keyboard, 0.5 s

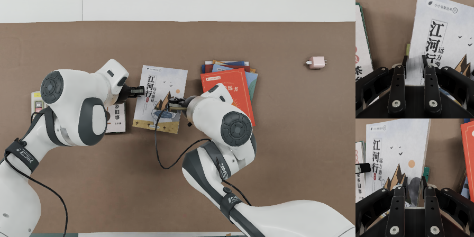R 11 758 143, -32 88 34, 94 34 -1, 26. L -132 778 174, 38 91 16, 92 -39 -1, 26. Camera 861, 0 99 11, 100 0 0

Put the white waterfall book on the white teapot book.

R> a58 i1 q2 j1 L> a51 w1 q1
